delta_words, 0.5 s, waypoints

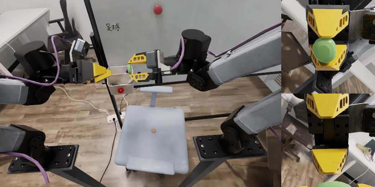R -42 272 344, -100 0 -4, -3 -70 71, 31. L -125 273 338, 100 1 6, 5 -72 -69, 66. Camera 1418, -4 75 66, 100 6 0

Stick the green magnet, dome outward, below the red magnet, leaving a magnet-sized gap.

R down 2 tipright 1 close 7 L right 69 down 1 away 9 tipaway 0 open 1
